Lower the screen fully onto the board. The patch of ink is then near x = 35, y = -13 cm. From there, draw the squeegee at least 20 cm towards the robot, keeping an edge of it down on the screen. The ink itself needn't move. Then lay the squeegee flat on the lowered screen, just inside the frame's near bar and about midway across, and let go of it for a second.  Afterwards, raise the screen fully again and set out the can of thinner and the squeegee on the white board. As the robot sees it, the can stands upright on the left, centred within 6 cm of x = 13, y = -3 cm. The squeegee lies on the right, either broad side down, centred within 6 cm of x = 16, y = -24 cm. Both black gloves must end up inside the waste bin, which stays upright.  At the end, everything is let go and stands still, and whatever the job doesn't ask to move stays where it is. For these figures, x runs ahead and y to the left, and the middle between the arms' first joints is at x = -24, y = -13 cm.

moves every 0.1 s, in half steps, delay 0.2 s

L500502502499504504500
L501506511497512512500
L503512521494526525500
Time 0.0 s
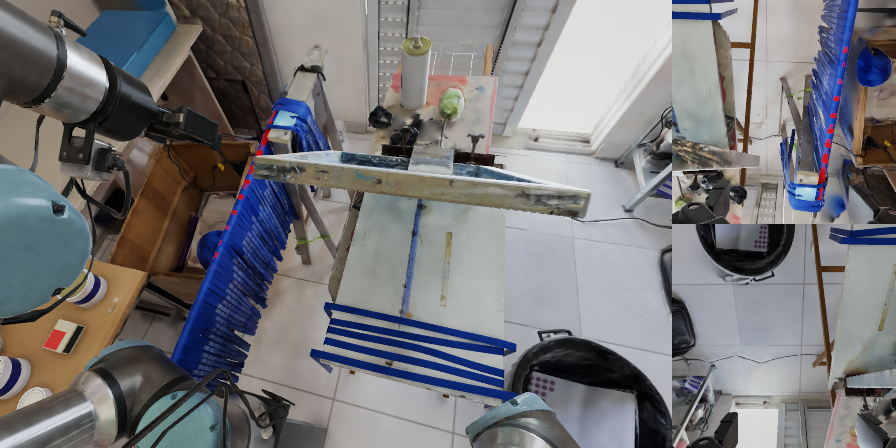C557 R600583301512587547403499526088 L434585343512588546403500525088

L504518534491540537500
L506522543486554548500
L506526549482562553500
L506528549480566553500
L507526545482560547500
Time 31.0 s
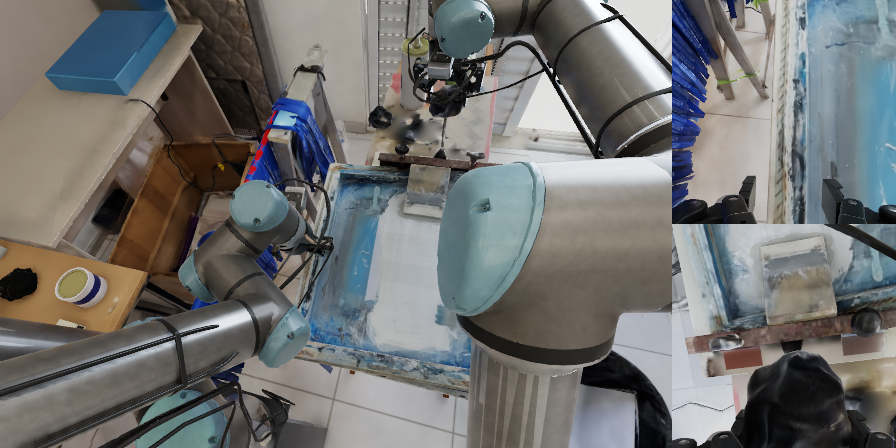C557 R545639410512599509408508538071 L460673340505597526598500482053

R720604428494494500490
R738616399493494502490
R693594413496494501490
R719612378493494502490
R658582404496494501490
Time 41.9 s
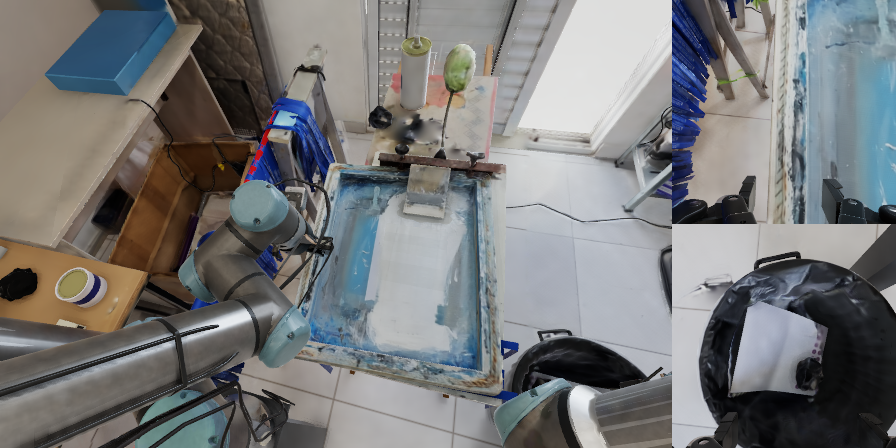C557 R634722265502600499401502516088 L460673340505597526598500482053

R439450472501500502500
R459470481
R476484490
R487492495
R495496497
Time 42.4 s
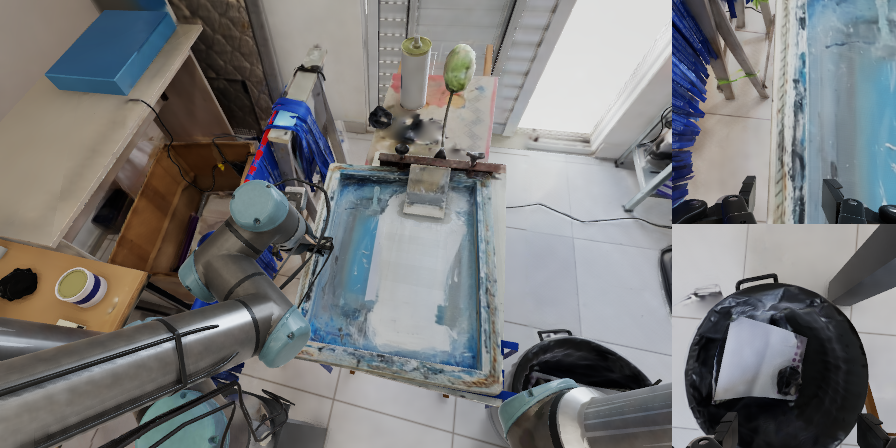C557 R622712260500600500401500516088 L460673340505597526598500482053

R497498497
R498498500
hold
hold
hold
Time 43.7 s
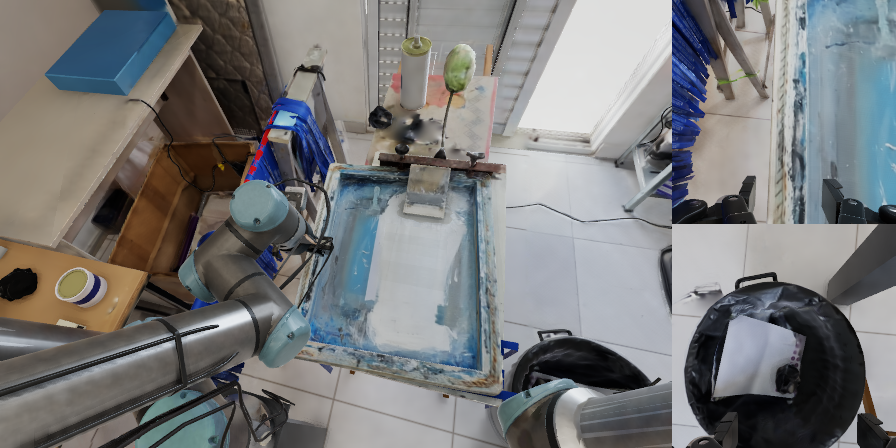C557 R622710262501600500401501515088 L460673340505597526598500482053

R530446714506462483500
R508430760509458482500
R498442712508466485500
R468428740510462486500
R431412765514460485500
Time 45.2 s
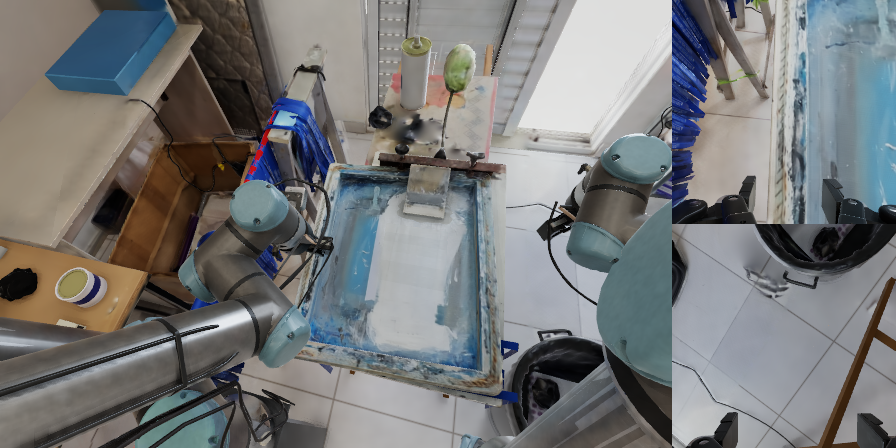C557 R601680350515597521408521467088 L460673340505597526598500482053

R343426605511478499500
R297406616513474499500
R263394613514470502500
R304412589512476501500
R286406580512474501500
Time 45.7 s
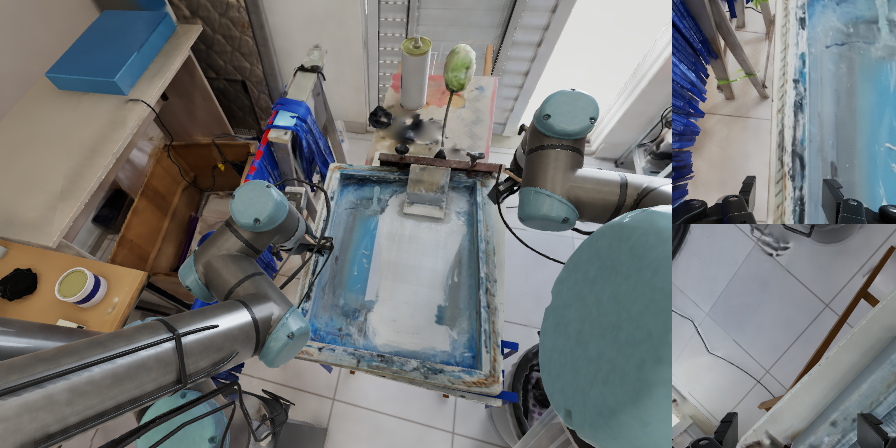C557 R575667370512595529413525457088 L460673340505597526598500482053

R292410563512476503500
R304418549512478503500
R340434536510482502500
R391456522506488501500
R435476512504494501500
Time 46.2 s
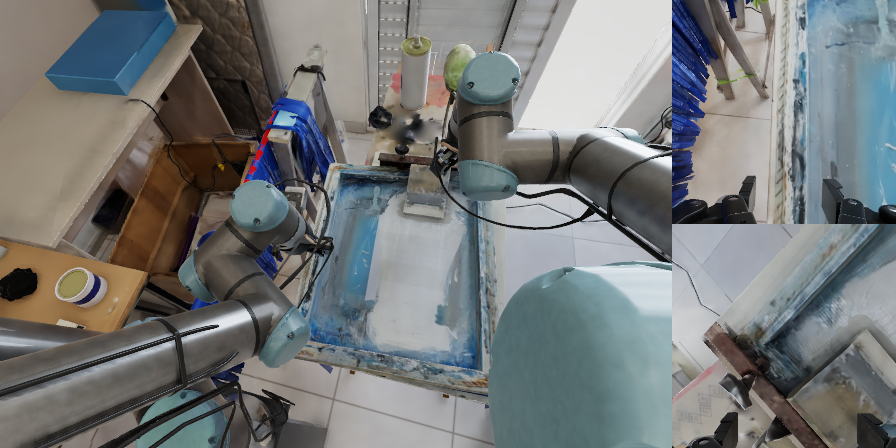C557 R543652382507593537419527448088 L460673340505597526598500482053

R467488506
R484496504
R493500502
hold
hold
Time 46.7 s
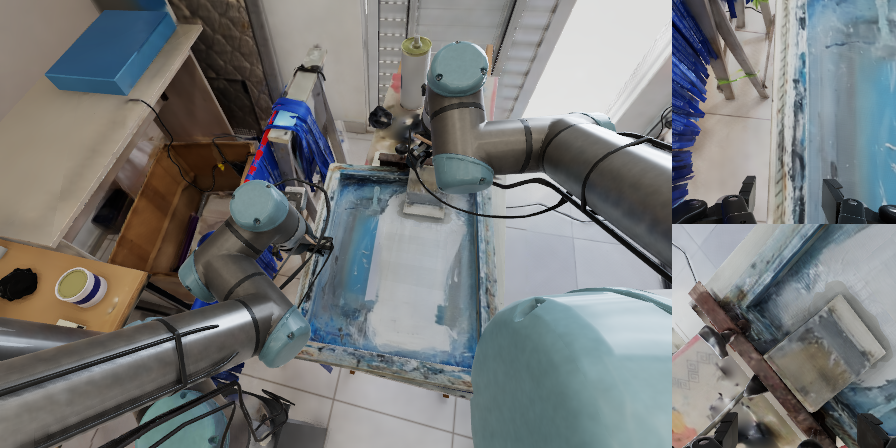C557 R533648384505592539421528446088 L460673340505597526598500482053

R500502506
R496502524
R492502549499502504500
R486504581500504506500
R478506612501504511500
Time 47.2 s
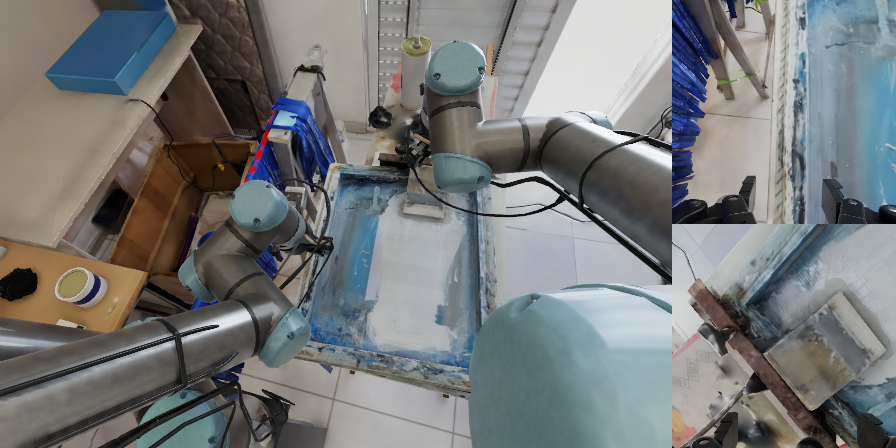C557 R532648385505592539421528446088 L460673340505597526598500482053

R470512641501506513500
R465520664502508515500
R460528682502508517500
R455540693501510519500
R450550698501510521500
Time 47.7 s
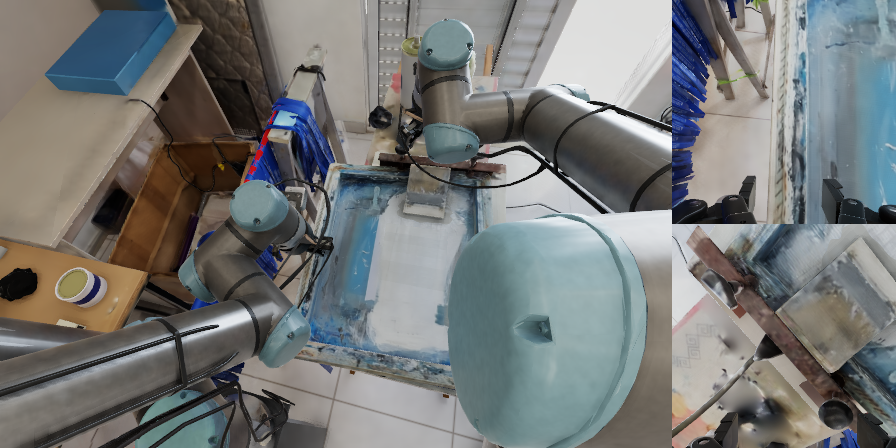C557 R529649402501592539418524448088 L460673340505597526598500482053

R446562697501512521500
R444572688500512523500
R443582677498512522500
R445590661498510522500
R445594643499510520500
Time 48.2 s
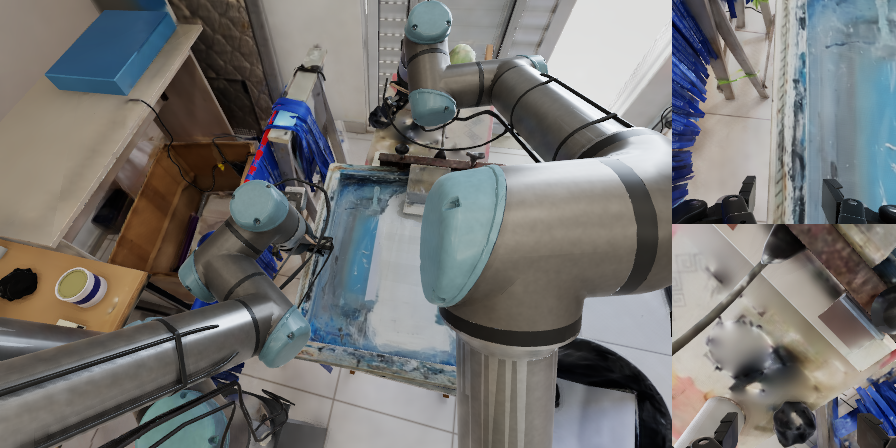C557 R521657432494591540413515453088 L460673340505597526598500482053

R448596623499510520500
R451592603499510518500
R456586584498508516500
R463576565498508514500
R471564548499506510500
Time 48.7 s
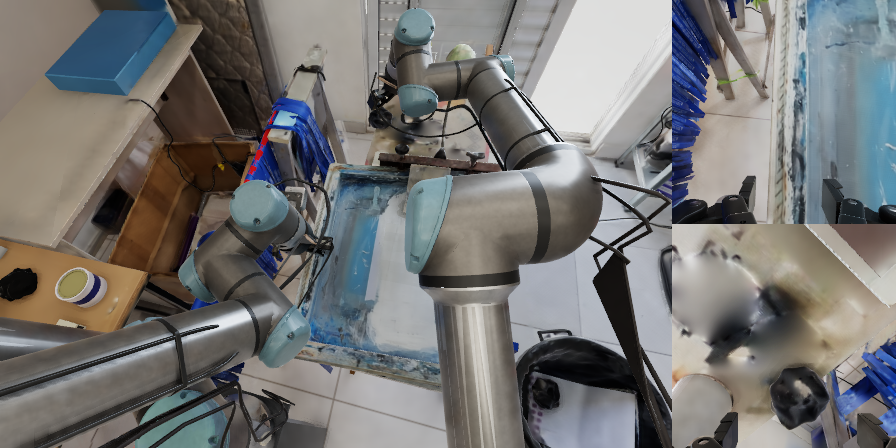C557 R513670453486591540410505458088 L460673340505597526598500482053

R480548532500504508500
R487530519
R493518511
R497510505
R500504502
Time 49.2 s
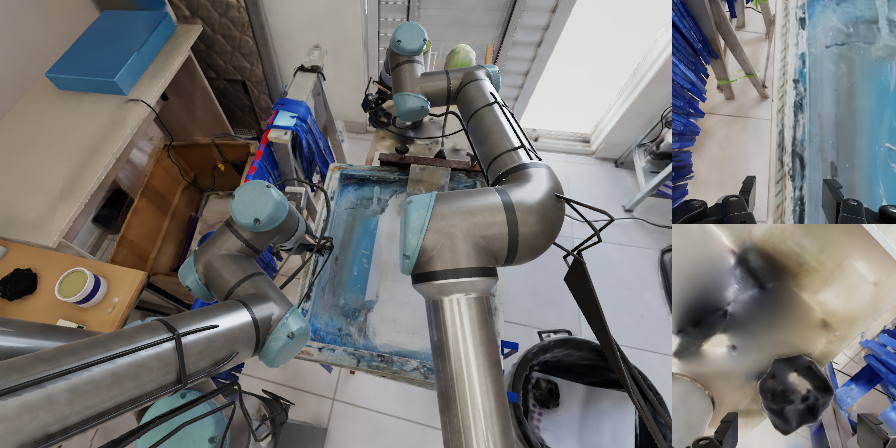C557 R509679461483590540408500460088 L460673340505597526598500482053

hold
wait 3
R502512500502496500500
R502524500504492501500
R502530500504488501500
R501536502505486503500
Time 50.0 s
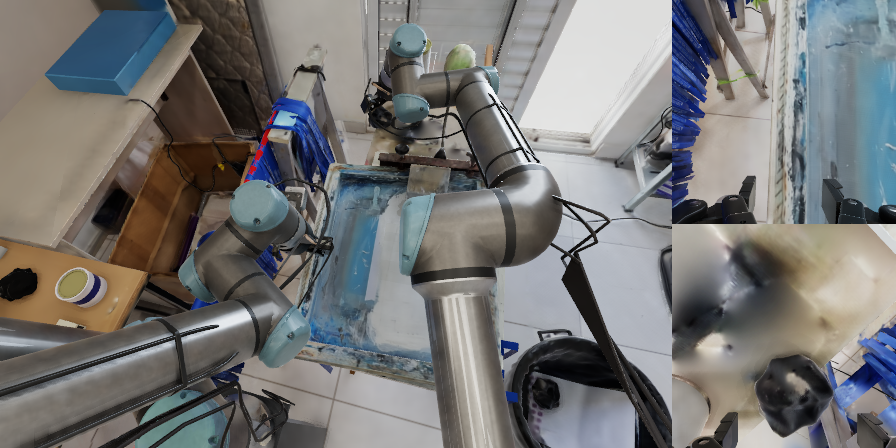C557 R508680461482590541408500460088 L460673340505597526598500482053

R501540504505486503500
R501540504505486503500
R501538504505488503500
R499536506504492501500
R498534508504494501500
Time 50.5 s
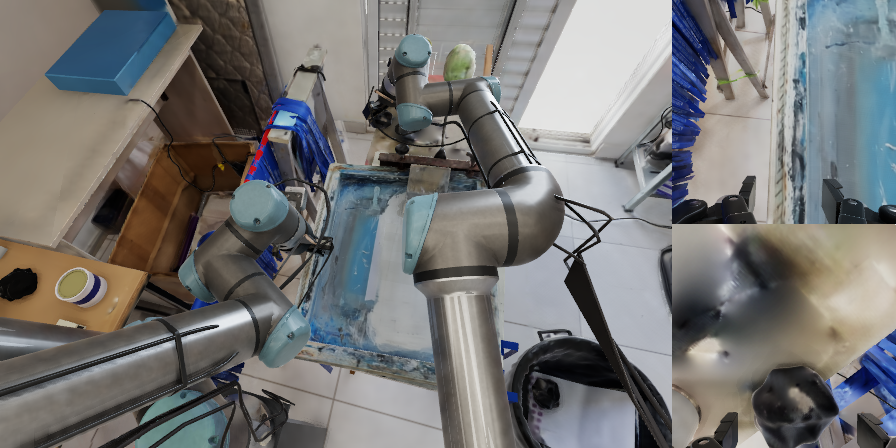C557 R508685461478588541411499454088 L460673340505597526598500482053

R498532510
R495530511
R495526513
R498520510500500500460
R496514507500500500460
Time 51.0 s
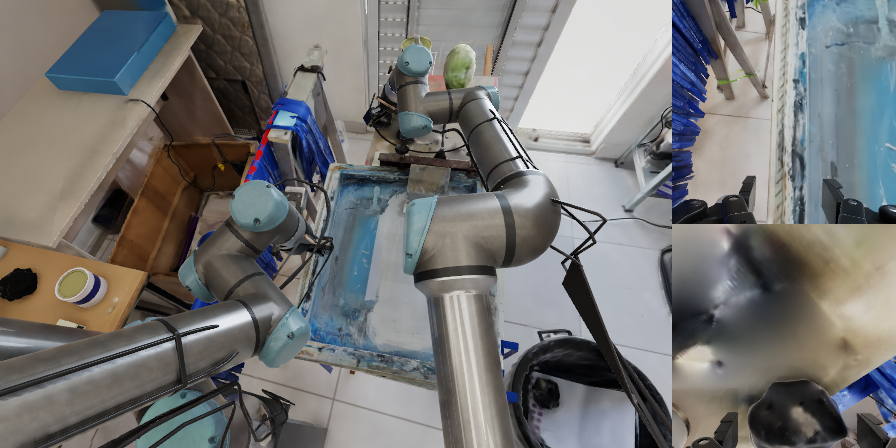C557 R507691462476587542413500451088 L460673340505597526598500482053

R497508503500500500460
R498504501
R498502500500500500460
R498502500500500500460
R498502500500500500460
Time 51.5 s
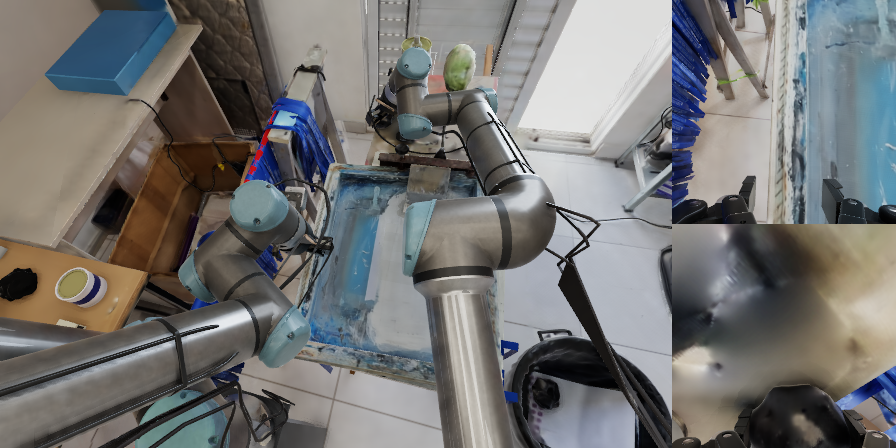C557 R507693463476587542413500451068 L460673340505597526598500482053

R498502500500500500460
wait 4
R503490495
R504480491
R508468485
R507466489
R508456492
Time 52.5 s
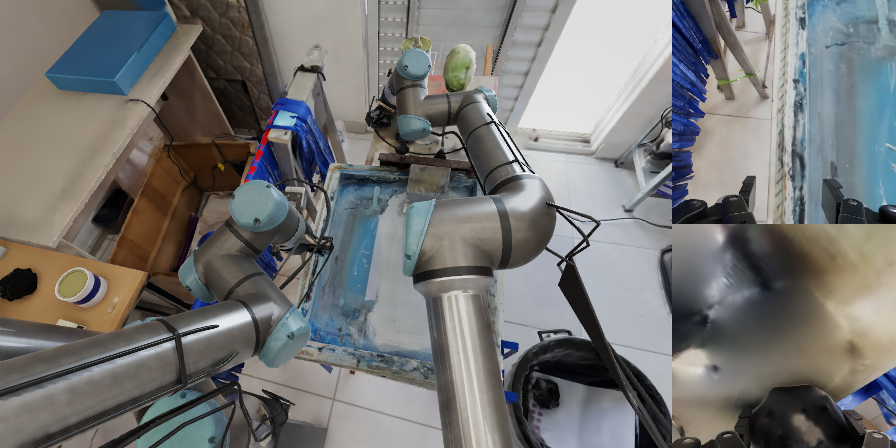C557 R507693463476587542413500451068 L460673340505597526598500482053

R509448496
R511442497
R509438498
R508436500
R508436500
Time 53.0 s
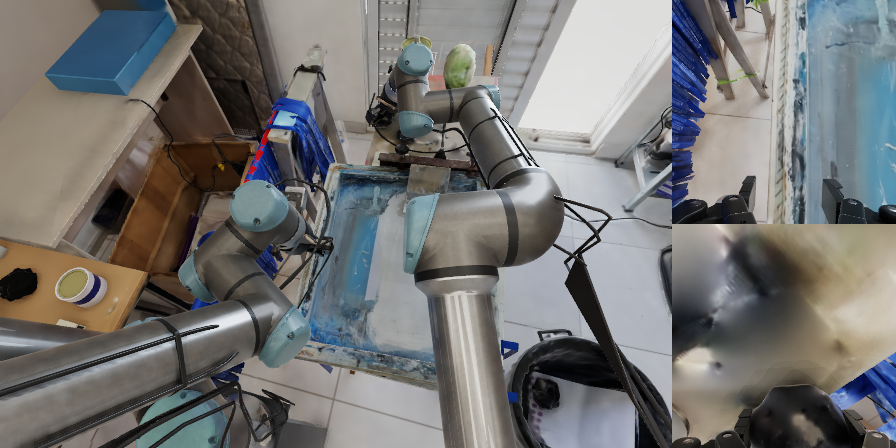C557 R507689461476588541413499451068 L460673340505597526598500482053

R508446502
R506458501
R505470503
R505478503
R505482503
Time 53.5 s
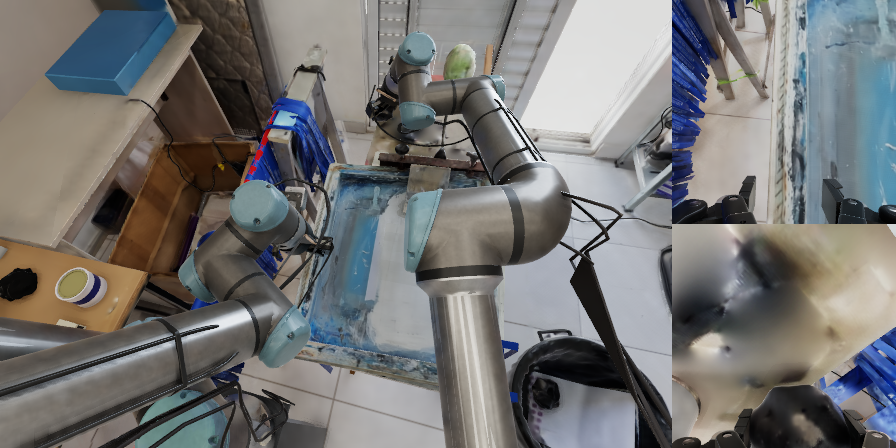C557 R508683460476588541413499451068 L460673340505597526598500482053

R505482503
R505484503
R503488503
R501494502
R502498500
